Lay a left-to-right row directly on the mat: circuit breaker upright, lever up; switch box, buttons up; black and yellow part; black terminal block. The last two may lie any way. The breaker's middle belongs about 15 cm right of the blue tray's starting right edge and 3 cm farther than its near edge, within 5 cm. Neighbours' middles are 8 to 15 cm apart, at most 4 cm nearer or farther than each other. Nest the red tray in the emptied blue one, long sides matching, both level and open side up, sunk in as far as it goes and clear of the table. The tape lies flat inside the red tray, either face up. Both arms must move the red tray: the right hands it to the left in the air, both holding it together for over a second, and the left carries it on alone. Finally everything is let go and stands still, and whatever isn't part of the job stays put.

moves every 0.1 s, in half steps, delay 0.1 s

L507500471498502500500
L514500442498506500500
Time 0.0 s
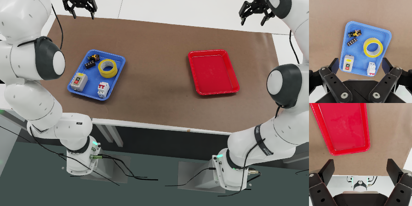C563 R618655433503599489600496496088e613609325 L416668456499600492600501495088e409609341

L527500395496510500474
L537496351496514500474
L542496321496516500475
L544500304498518500490
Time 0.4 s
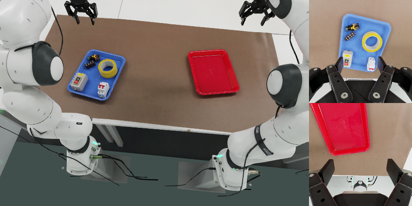C563 R618655433503599489600496496088e613609325 L421668443497599489599502490062e409608331

L544520302498518498500
L542540305498518498500
L540570319498516496500
L537594333498514496500
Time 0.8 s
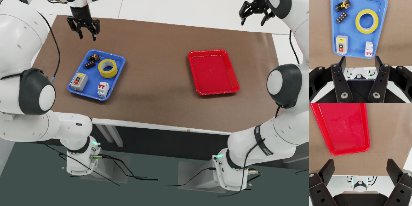C563 R618655433503599489600496496088e613609325 L427671417495599486598503481063e409608311

L532622362500512496500
L526640383502510496500
L521656411502508496500
L515664432504506496500
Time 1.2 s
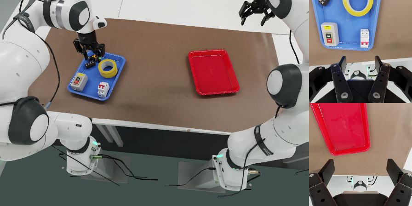C563 R618655433503599489600496496088e613609325 L431687402493598484597503477063e408610297

L511662453504504496500
L509656467504504496500
L510624477504502496500
L510598485
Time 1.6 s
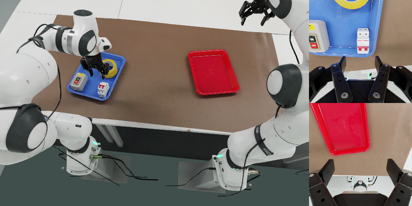C563 R618655433503599489600496496088e613609325 L431714395493599485597503475063e407611295

L513558491
L516528494
L518510496
L518502498
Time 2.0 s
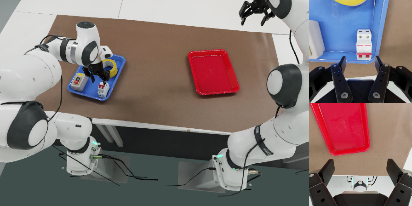C563 R618655433503599489600496496088e613609325 L430721395493599485597503475063e408611296

L518502498
L518502496
L514502497
L508502497
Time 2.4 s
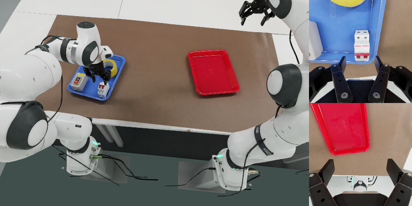C563 R618655433503599489600496496088e613609325 L432721395494599485597502475063e407611296

hold
hold
hold
hold
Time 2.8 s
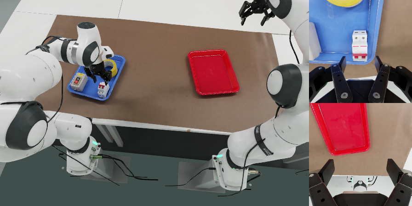C563 R618655433503599489600496496088e613609325 L432721394495599485597501475063e407611296

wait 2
L498524500
L496550498
L496572498
L498582498
L502574500
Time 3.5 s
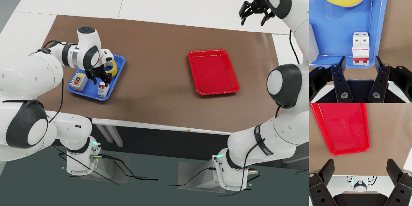C563 R618655433503599489600496496088e613609325 L432729394495599487597501475063e408610299

L504564502
L504540502
L504522502
L504508504
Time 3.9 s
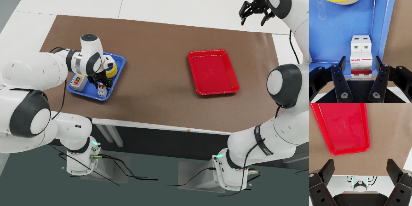C563 R618655433503599489600496496088e613609325 L432736394495599486597501474063e409609304

L502502504
L502500504498500500460
L502500504498500500460
L502500504498500500460
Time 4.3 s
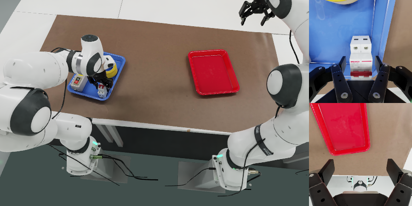C563 R618655433503599489600496496088e613609325 L432737394495599486597501474048e409608305

L502500504498500500460
L500494502498500500464
L500494502500500500464
L500494502500500500464
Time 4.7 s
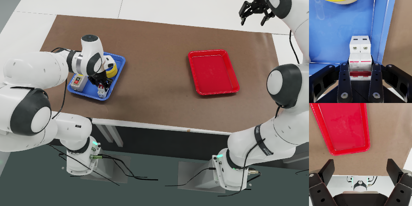C563 R618655433503599489600496496088e613609325 L432737394495599486597501474037e409608305

L500494502
L500494502
L500494502
L500494502
L500458502
L500422502
L500396502
L496384500
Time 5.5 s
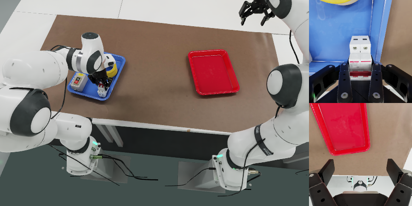C563 R618655433503599489600496496088e613609325 L433733394495599484597501474037e409609303

L492412497
L487446493
L485474491
L485488491
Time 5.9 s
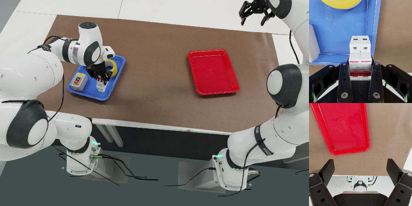C563 R618655433503599489600496496088e613609325 L434721395495599485596501474037e408610297

L485492493
L485492493
L487492495
L489494495
